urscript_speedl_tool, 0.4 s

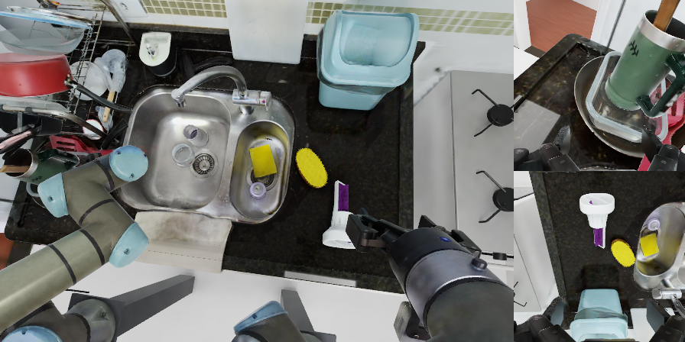R 179 460 38, 7 89 46, -99 0 16, 87. L -528 774 165, -72 69 1, -22 -24 95, 78. Camera 887, -6 97 24, 100 6 0

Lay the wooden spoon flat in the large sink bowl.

speedl(in_tool([0.000, 0.000, 0.000, 0.00, 0.00, 0.00]), a=5) # right
rq_move(0) # right
speedl(in_tool([0.145, -0.022, 0.077, -0.34, 1.05, 0.08]), a=5) # left
rq_move(27) # left
